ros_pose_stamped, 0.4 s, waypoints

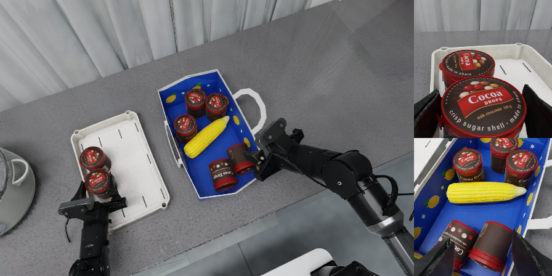R 349 -204 190, 66 32 -68, 39 -92 -6, 46. L 457 184 82, 96 -19 -22, -20 -98 -1, 64. Camera 162 -7 793, 39 -15 -91, -39 -92 -1
right_pose: {position: {x: 0.3493, y: -0.2035, z: 0.1900}, orientation: {x: -0.900, y: -0.170, z: -0.386, w: 0.105}}
right_gripper: {position: 0.0461}
left_pose: {position: {x: 0.4573, y: 0.1836, z: 0.0822}, orientation: {x: 0.778, y: -0.081, z: 0.621, w: 0.060}}
left_gripper: {position: 0.0645}

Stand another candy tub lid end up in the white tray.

right_pose: {position: {x: 0.4577, y: -0.1784, z: 0.1989}, orientation: {x: -0.889, y: -0.287, z: -0.345, w: 0.090}}
right_gripper: {position: 0.0800}
left_pose: {position: {x: 0.4554, y: 0.1825, z: 0.0707}, orientation: {x: 0.778, y: -0.078, z: 0.620, w: 0.061}}
left_gripper: {position: 0.0754}
